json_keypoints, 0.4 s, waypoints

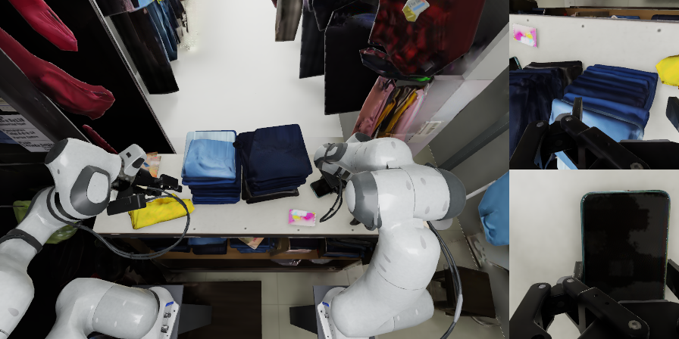R 499 -361 6, -7 16 -98, 91 41 0, 79. L 329 246 319, 10 -45 -89, 0 89 -45, 84. Camera -6 -32 1081, 48 1 -88, 0 -100 -1
{"right": {"points": [508.1, -379.7, 124.5, 454.3, -380.9, 6.5, 544.6, -340.2, 6.4]}, "left": {"points": [317.5, 299.9, 425.2, 329.5, 292.1, 295.2, 329.2, 199.3, 342.5]}}

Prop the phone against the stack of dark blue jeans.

{"right": {"points": [508.1, -379.6, 150.8, 472.8, -372.3, 32.6, 526.1, -348.7, 32.6]}, "left": {"points": [321.3, 277.0, 410.8, 330.9, 242.1, 291.5, 330.4, 184.5, 327.6]}}
